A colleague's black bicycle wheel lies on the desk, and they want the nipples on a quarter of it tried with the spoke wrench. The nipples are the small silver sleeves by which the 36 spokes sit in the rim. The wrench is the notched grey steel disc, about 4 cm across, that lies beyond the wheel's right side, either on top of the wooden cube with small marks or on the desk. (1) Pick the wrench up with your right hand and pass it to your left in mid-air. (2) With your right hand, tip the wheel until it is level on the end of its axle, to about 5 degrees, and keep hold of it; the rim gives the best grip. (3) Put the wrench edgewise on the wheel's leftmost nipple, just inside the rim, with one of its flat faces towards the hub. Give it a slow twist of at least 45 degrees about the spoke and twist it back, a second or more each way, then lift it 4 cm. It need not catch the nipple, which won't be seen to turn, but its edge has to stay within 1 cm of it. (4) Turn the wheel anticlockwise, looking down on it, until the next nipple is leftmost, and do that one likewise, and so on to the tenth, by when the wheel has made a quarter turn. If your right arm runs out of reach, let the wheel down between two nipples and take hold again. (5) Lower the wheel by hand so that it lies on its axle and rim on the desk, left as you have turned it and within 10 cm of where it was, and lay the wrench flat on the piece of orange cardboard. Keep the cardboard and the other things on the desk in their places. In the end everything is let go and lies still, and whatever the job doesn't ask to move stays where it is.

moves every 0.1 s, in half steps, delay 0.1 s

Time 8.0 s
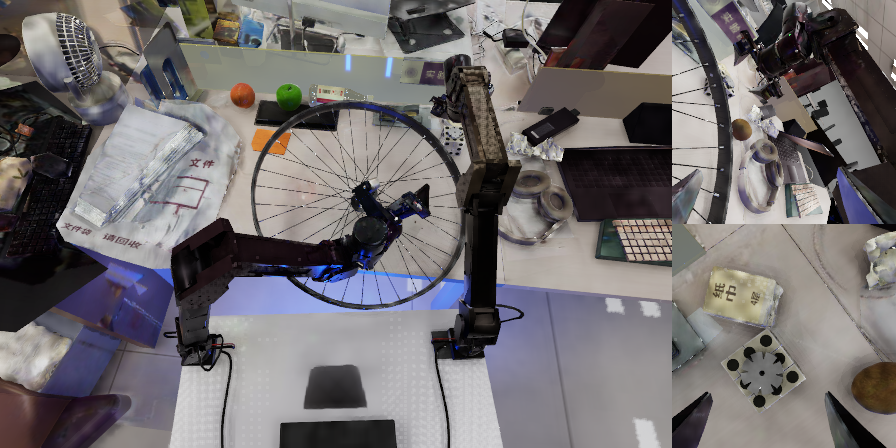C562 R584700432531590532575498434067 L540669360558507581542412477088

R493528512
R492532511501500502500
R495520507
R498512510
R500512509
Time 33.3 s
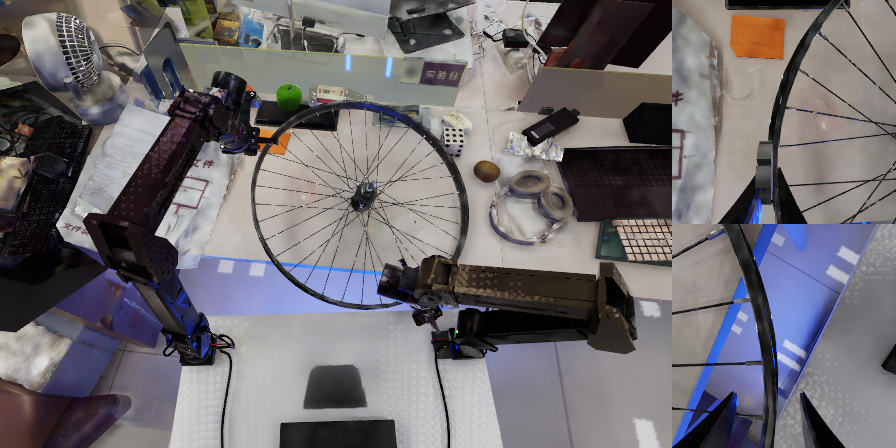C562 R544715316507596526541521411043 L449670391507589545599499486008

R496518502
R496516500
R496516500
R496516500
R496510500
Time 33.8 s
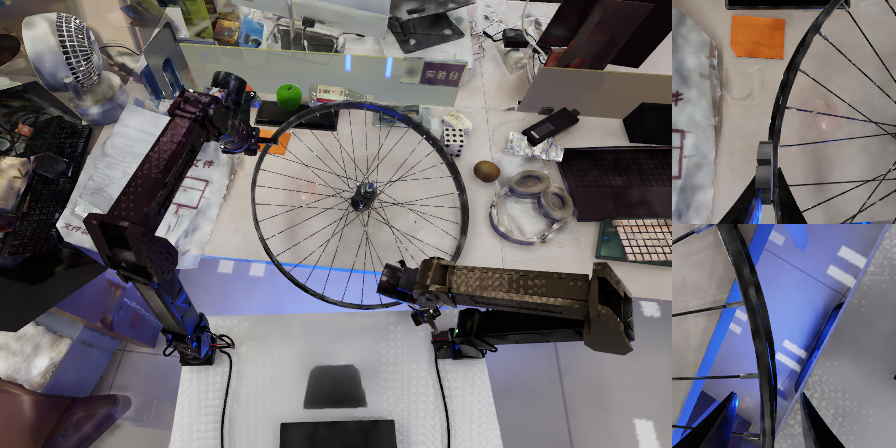C562 R544719317507596526541521411043 L449670391507589545599499486008

R495504498
R496502497
R496502497
R496502497
R496502497
R498502496
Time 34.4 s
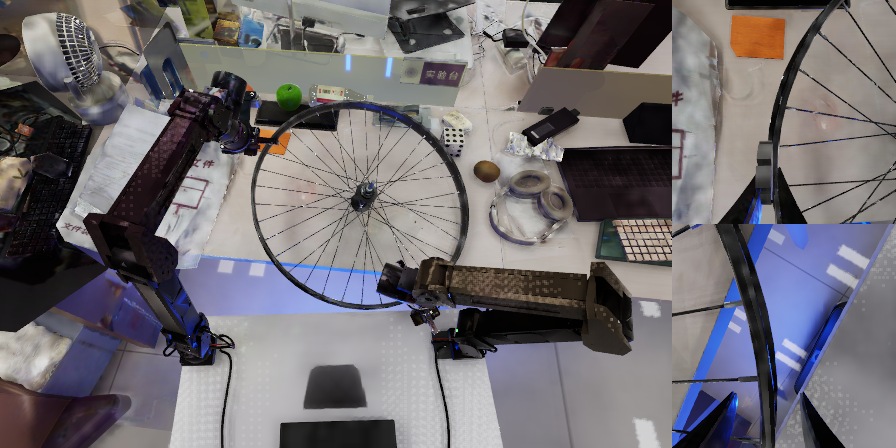C562 R544719317507596526541521411043 L449670391507589545599499486008

hold
hold
hold
hold
R498506501500500500486
R497512504500500500486
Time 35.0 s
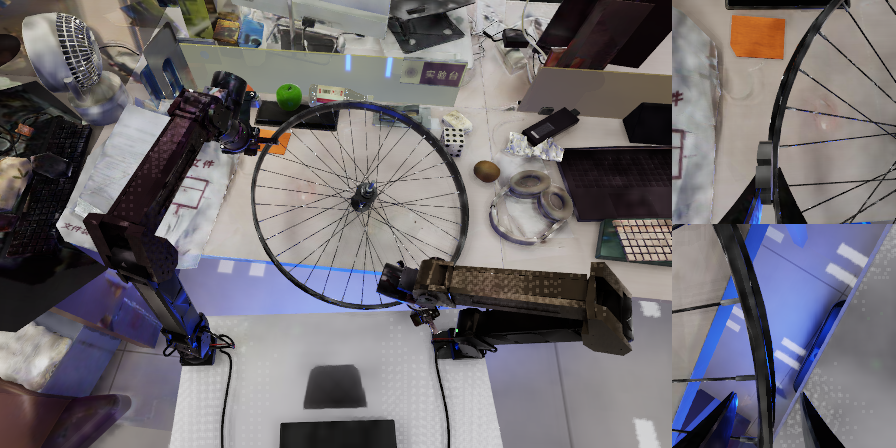C562 R543720317506597525542520411040 L449670391507589545599499486008

R495516504500500500492
R495514504
R497510504
R498504501
hold
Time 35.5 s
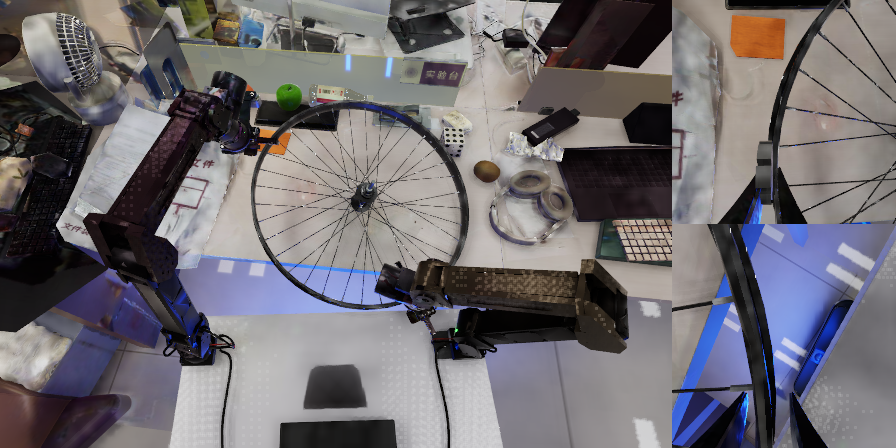C562 R543722317506597525542520411029 L449670391507589545599499486008

hold
hold
R500500500500500500472
R500500500500500500472
R500500500500500500486
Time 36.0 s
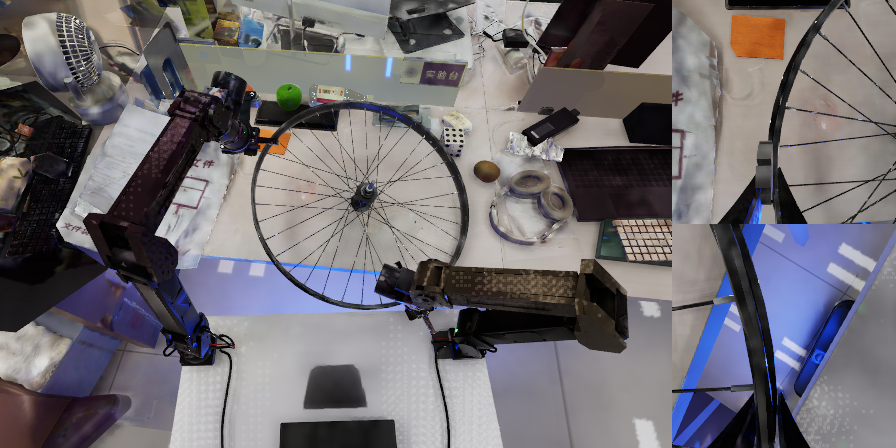C562 R543723318506597525542520412015 L449670391507589545599499486008

R503502496497500499492
R501502497497500499492
R501502497497500499492
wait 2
R503496496496498497492
R504490498496498495492
R507480501494496492492 L500506500496500502493
R511472504491494486492 L500512500492500502493
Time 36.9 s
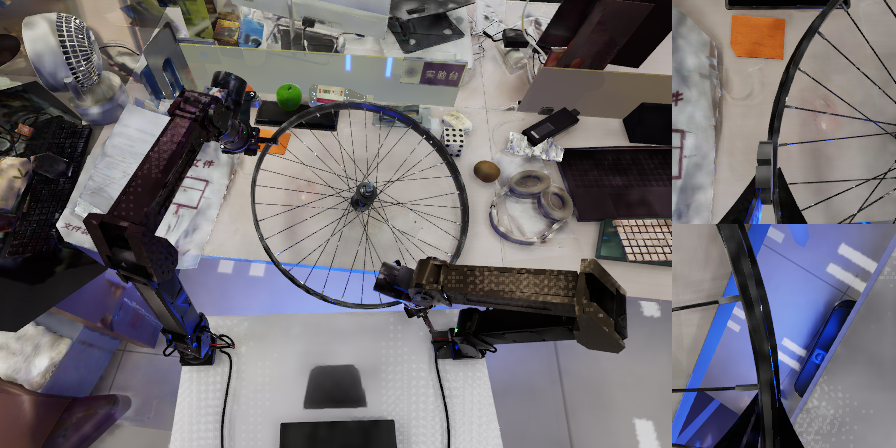C562 R542721318506597524542520411010 L449670391507589545599499486008

R513466505490492485492 L498528501484498503493
R516466506489492483492 L498540501477498502493
R513468505490492485492 L497548499472500502493
R512474503491492486492 L500544496474500502493
R512478503492494488492 L502536495479500502493
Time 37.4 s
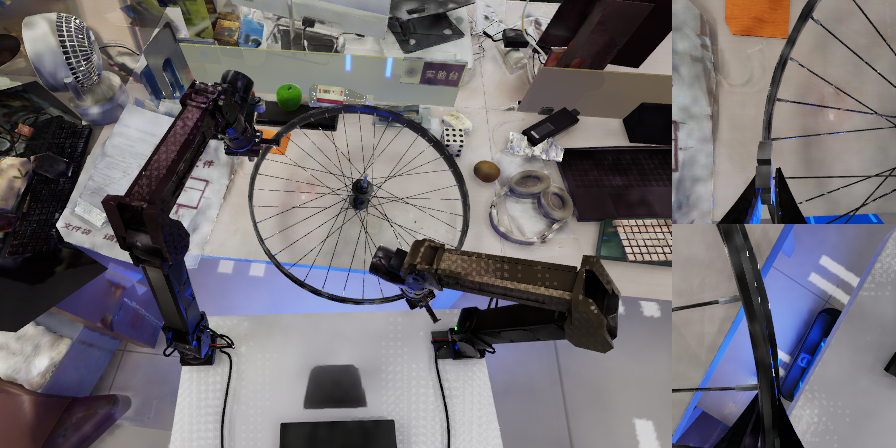C562 R543714320514597517546509412010 L449678392504595531599500487008

R509486500496496493492 L502520495487500500493
R509488500496496493492 L502518495488500499493
R507486501494496492492 L503516496488500499493
R510482502494494492492 L503520496487500500493
R509486500496494491492 L500518496487500500493
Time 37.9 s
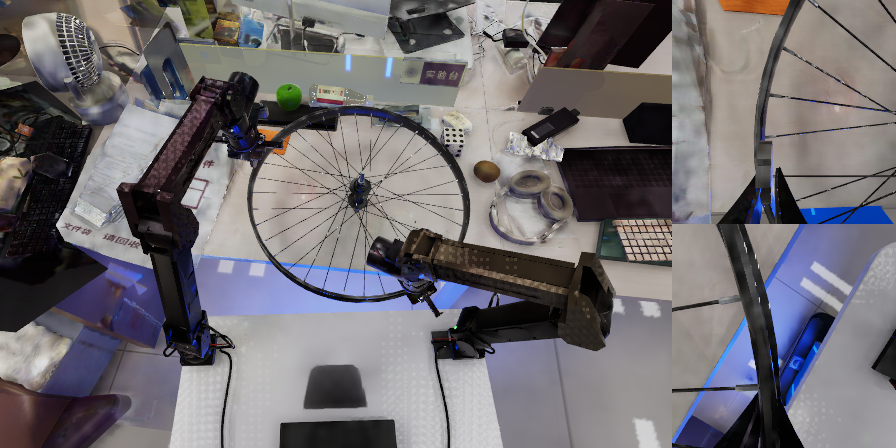C562 R544710321518597514548504412010 L449683392502598521599500487008

R509488500496496491492 L499516494488500499493
R507486501496496491492 L501516493488500499493
R509484500494494492492 L502516495488500499493
R508490498496496495492 L502510495491500500493
R507496496 L502504495
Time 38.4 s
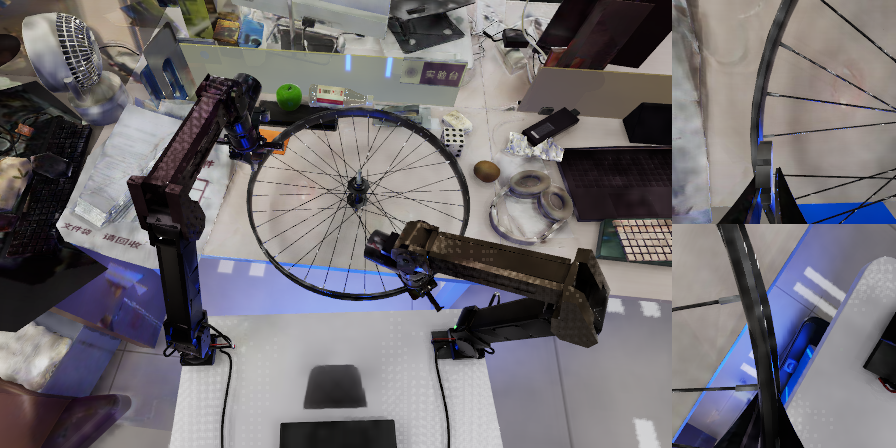C562 R544707321522597512549499413010 L448687393501599514599501487008

R505498497 L502500495
R505498497 L502500495
R505498496 L502502495
R505498496 L502502495
R505498497 L502502495
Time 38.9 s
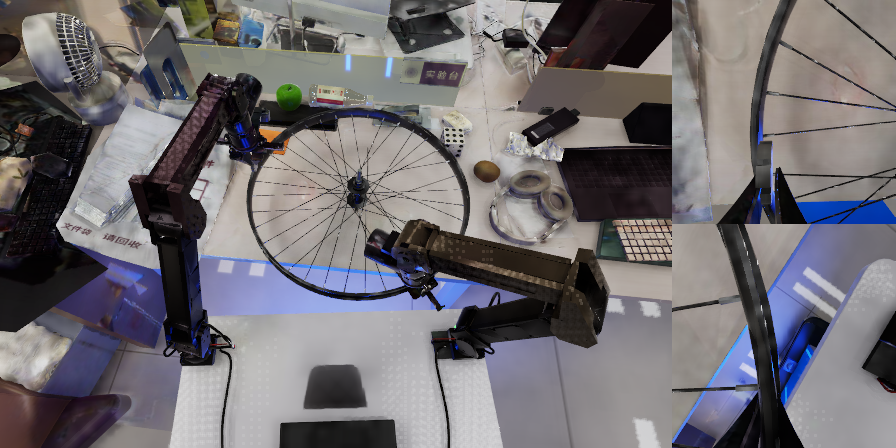C562 R544707322522597511549499413010 L448687392501599513599501487008

R505498497 L501502497
R505498496 L501502497
R505498496
R505500496
R503500496
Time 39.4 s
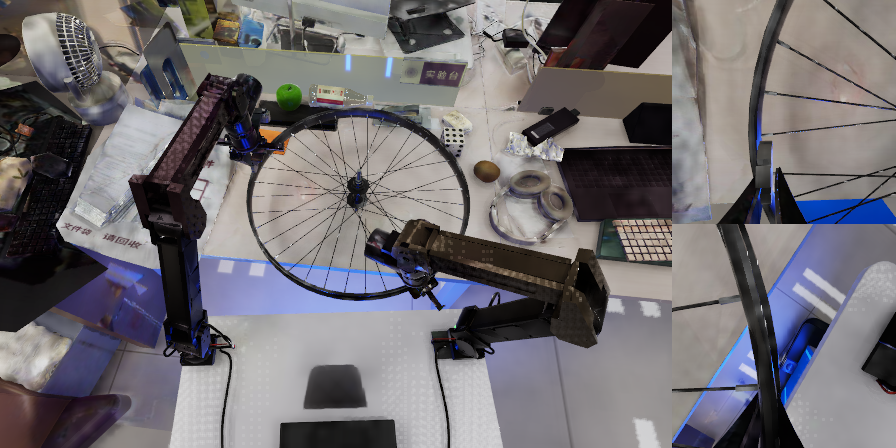C562 R545707322522597511550499413010 L448687392501599512599500487008

R503500496
R503500496
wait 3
L503528505
L503558512497500499493
L504552513
L501538515500500500493
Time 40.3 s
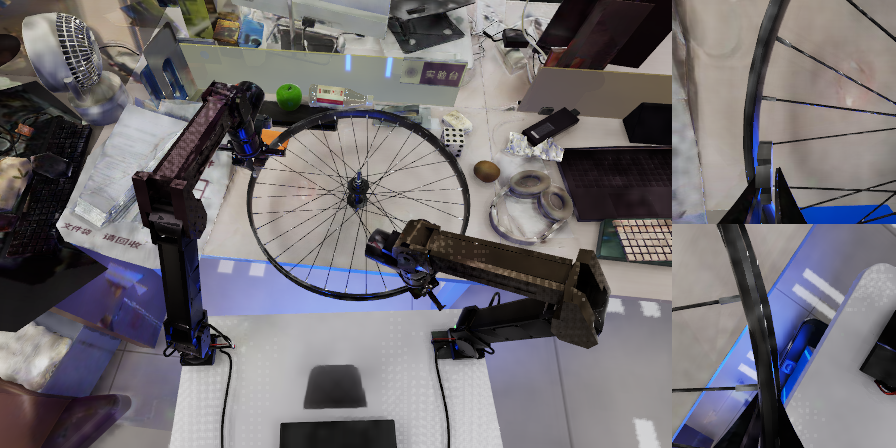C562 R545707322522597511550498414010 L449694392501600510599500487008

L495530513498500501493
L496518511508500498493
L498506510519500498493
L499488512534500497493
L499480512545500496493
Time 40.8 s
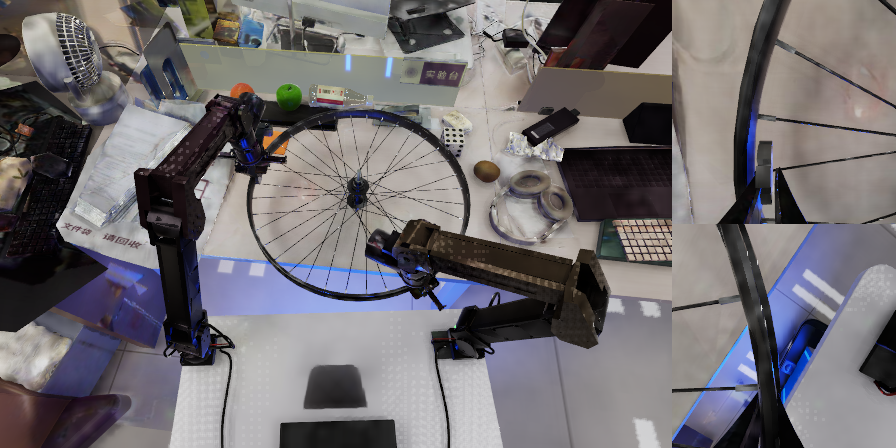C562 R545706322523597511550498414010 L448700393503599514599499488008

L501482511547500497493
L501482511547500497493
L501482511547500495493
L501480511547500495493
L503482510548500494493
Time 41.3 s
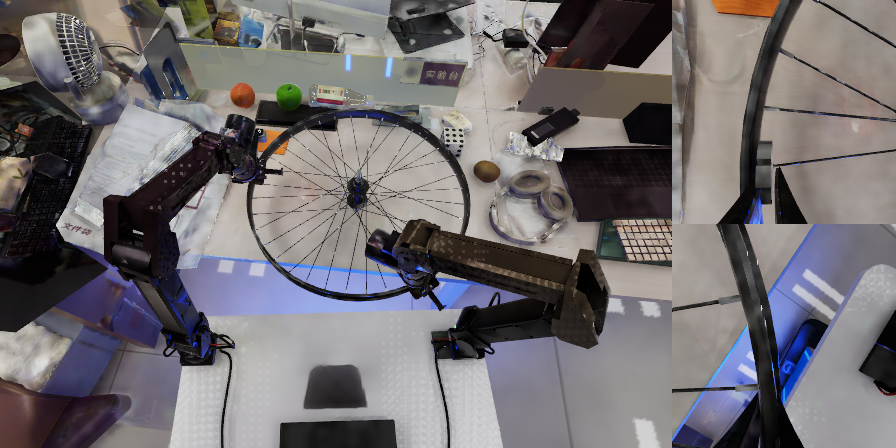C562 R545706322523597511550498414010 L448699390507590544599499487008

L503482510547500495493
L502480508547498495493
L502480508545498496493
L501482506545500496493
L502480508542500495493
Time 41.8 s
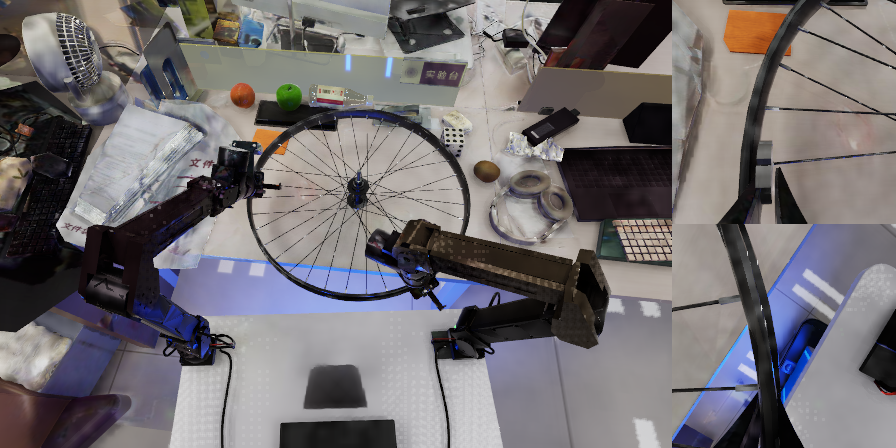C562 R545706321523597511550498414010 L447699388510572569599499487008

L501482506538498495493
L500484504534498497493
L500488504526498498493
L497492504520498499493
L497500499503498501493
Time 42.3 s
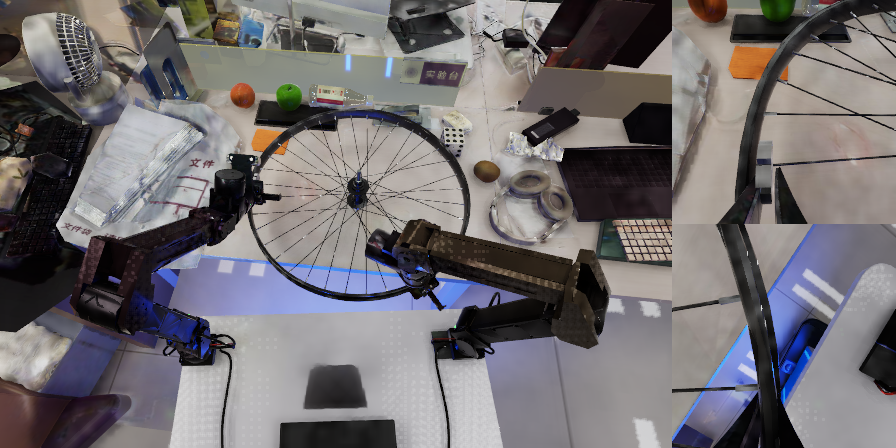C562 R545707321523597511550498414010 L448699387512555583599499486008

L497508495488498503493
L496510495478498504493
L496508497471498505493
L497506499467498505493
L497506499466500503493
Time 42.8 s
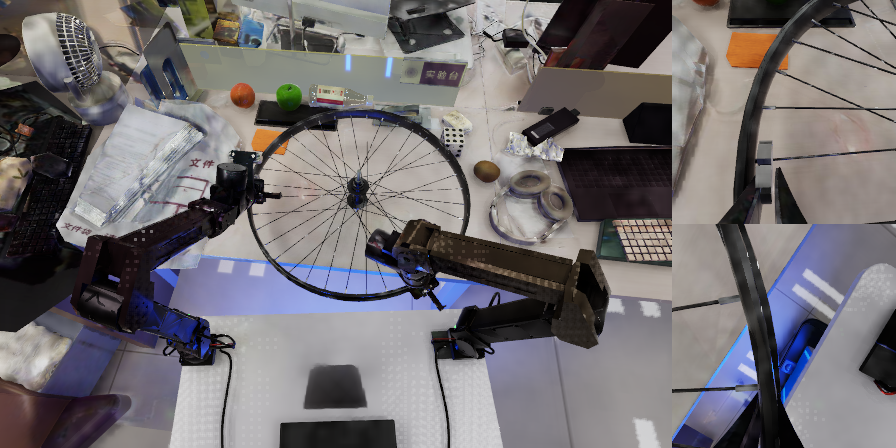C562 R545707321523597511550498414010 L448699387510565575599500486008

L498504501464500504493
L498504501462498505493
L498504501462498505493
L498504501461498506493
L498504501460500504493
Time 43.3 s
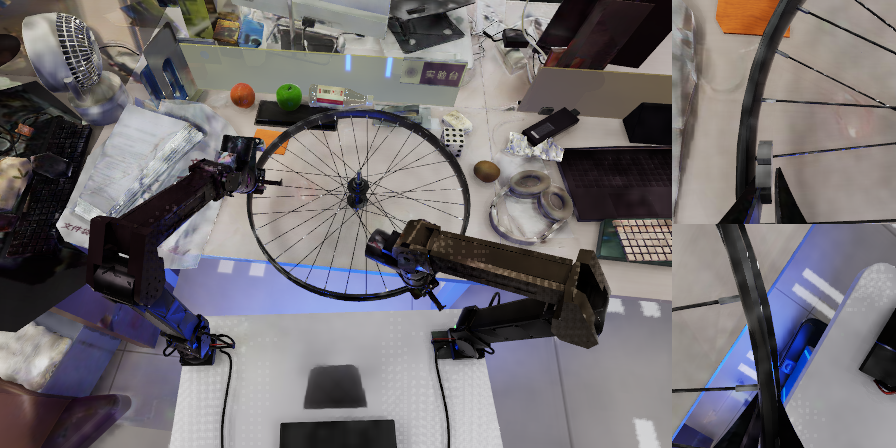C562 R545707321522597511550498414010 L448699388508584554599500486008

L499504498458500505493
L499504498458500505493
L499504498459500507493
L499504498461500506493
L498504501461500506493
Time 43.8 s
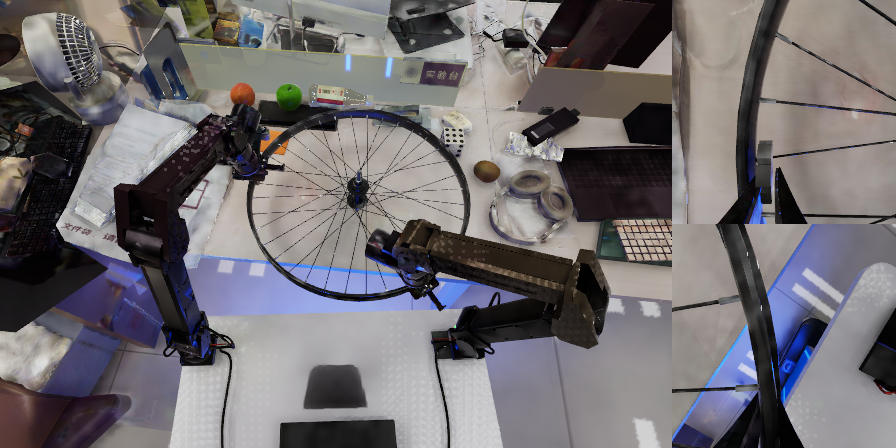C562 R545707321522597511550498413010 L448698390504596527599500487008

L499504503467500505493
L499502503475500503493
L502482495487500502493
L505464491498500501493
L503440492508500498493
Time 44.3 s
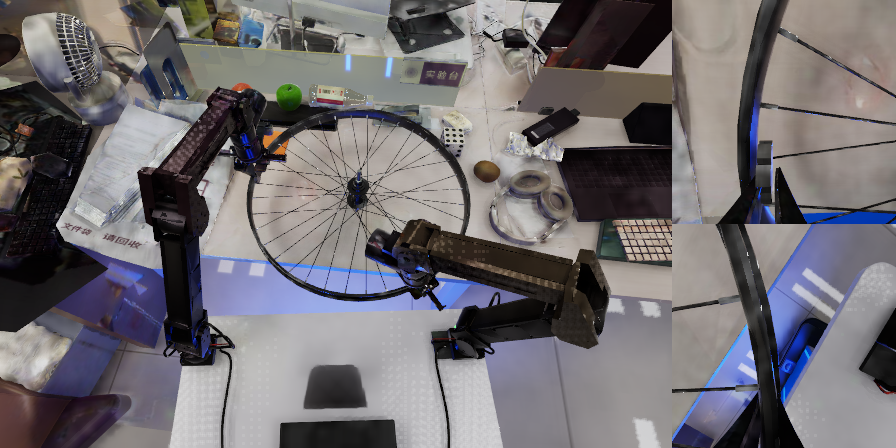C562 R545707321522597511550498413010 L448698392501600506599500487008

L504426494514500497493
L504438498513500498493
R517500512500490500492 L504470498
R530500521500484500492 L501494497
R536500525502478499492
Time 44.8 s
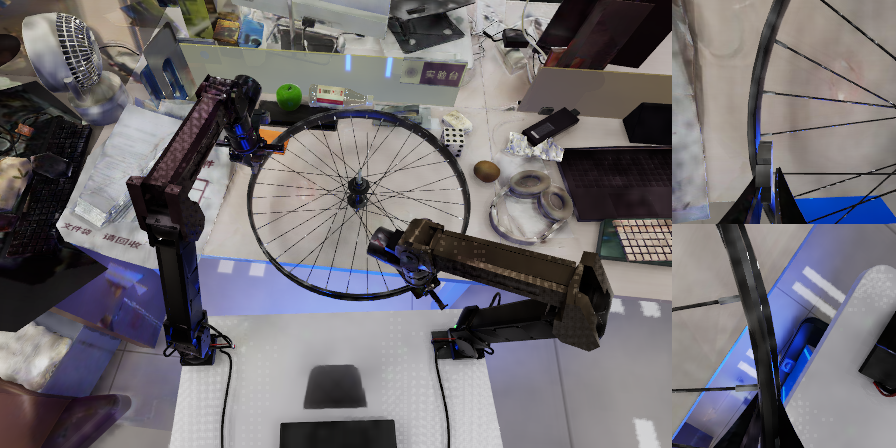C562 R546707322521597510552498414010 L449687391502599512599499487008

R526500521505484496492
R523500520505484496491
R522500523505484496492
R520500523505484496492
R518498523506486495491
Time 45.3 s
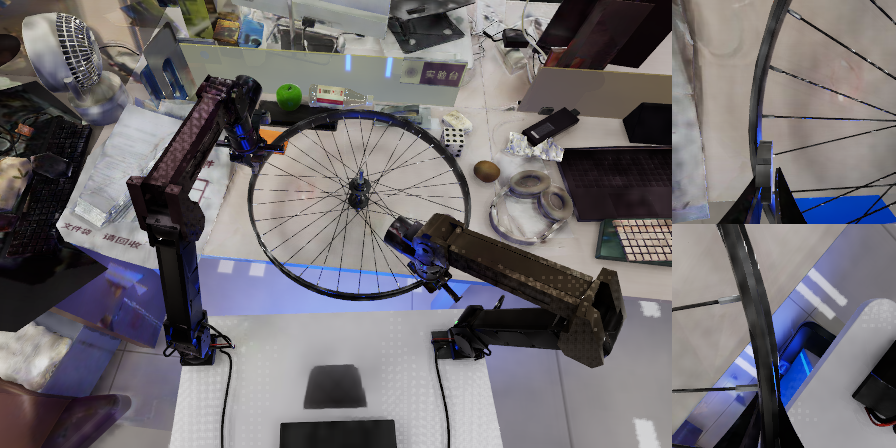C562 R551707325519598511558498419010 L449687391502599512599499487008

R518498523506486495491
R518498523506486495491
R518498523506486495491
R515498522507486496491
R511498519506488495491
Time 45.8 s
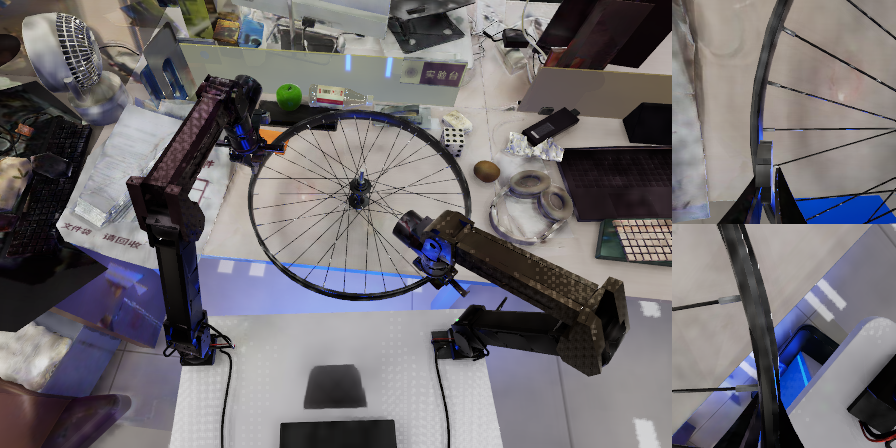C562 R555707327517598511563498422010 L449687391502599512599500487008

R506498517506490495491
R504498513506492495491
R504498513506492495491
R504498513506492495491
R504498513506492495491
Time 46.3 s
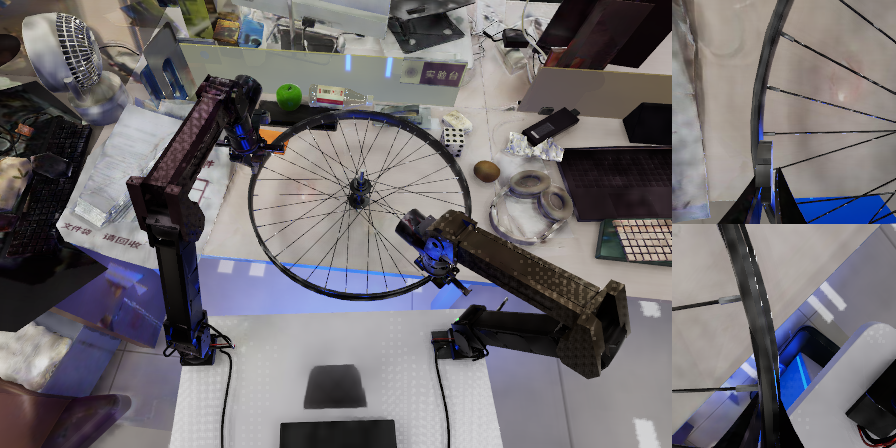C562 R555707327517598512564498423010 L449687391502599512599500487008

R503498514507494496491
R501498511505496497491
R497498508
R496500506
R496500506
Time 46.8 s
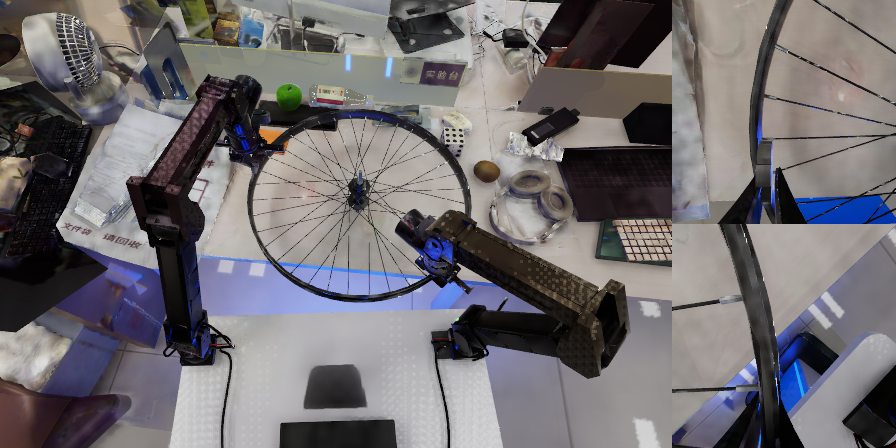C562 R556707328520597514567497425010 L449687391502599512599500487008

R496500506
R496500506
R496500506
R496500506
R496500506
R497498504
R497498504
R497500504
R497500504
R497500504
R497500504
R497500504
R497500504
R497500504
R497498504
L502530504497498499493
L504560507496496500493
L504546509
L500534513497498499493
L497532512
L496524511508500498493
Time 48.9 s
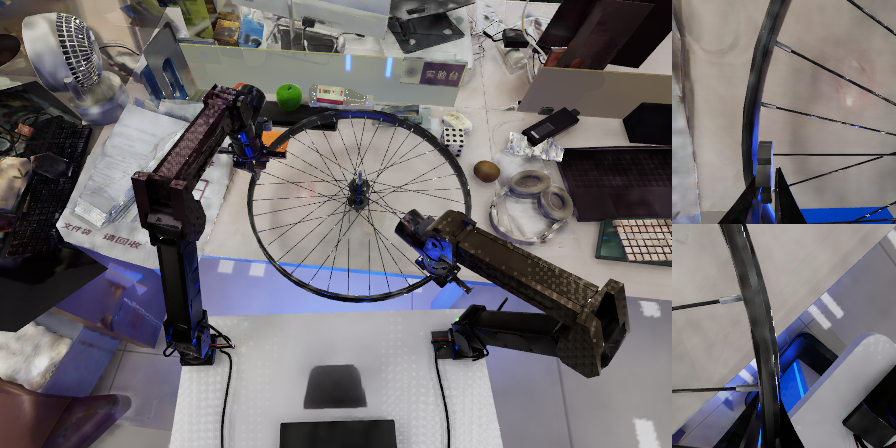C562 R556707328520597514567497425010 L449694391501600510599500489008

L499512512519500498493
L502492513533500495493
L500486513542500495493
L502488508544500494493
L503488510545500496493
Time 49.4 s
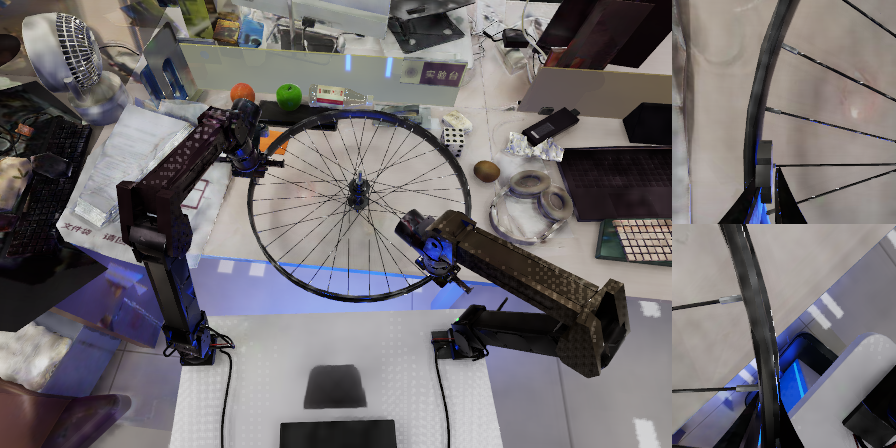C562 R556707328520597514567497425010 L448697390503596527599500489008

L503488510547500495493
L503486510547500495493
L503486510546500493493
L503486510546500493493
L503486510544500494493
